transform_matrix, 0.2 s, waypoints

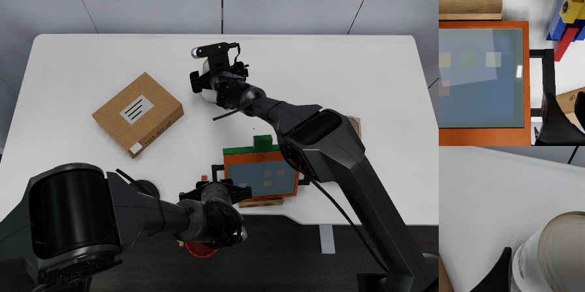R 546 25 88, 69 18 -70, 25 -97 0, 87. L 220 20 123, 52 6 -85, -10 99 0, 20. Camera 10 -2 857, 39 2 -92, 1 -100 -1
right matrix: 0.682 0.250 0.687 0.546 0.176 -0.968 0.176 0.025 0.709 0.001 -0.705 0.088; gripper: 0.087
left matrix: -0.846 -0.102 0.523 0.220 -0.084 0.995 0.058 0.020 -0.526 0.005 -0.850 0.123; gripper: 0.020

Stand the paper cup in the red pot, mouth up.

right matrix: 0.685 0.256 0.682 0.547 0.176 -0.967 0.186 0.025 0.707 -0.007 -0.707 0.088; gripper: 0.079
left matrix: -0.847 -0.102 0.523 0.221 -0.085 0.995 0.057 0.020 -0.526 0.004 -0.851 0.124; gripper: 0.021
